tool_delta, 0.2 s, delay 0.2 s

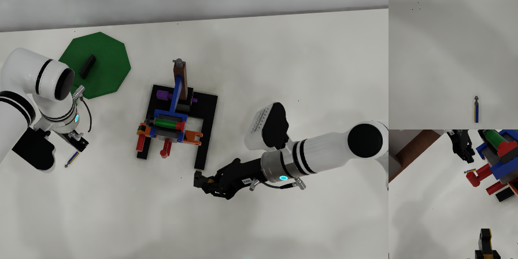R 30 919 170, -73 68 -9, 37 50 78, 12. L -251 975 271, -1 100 0, -80 0 61, 23. Camera 1038, 0 96 29, 100 0 0

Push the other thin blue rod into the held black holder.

R500500500500500500488 L517500521500500500499
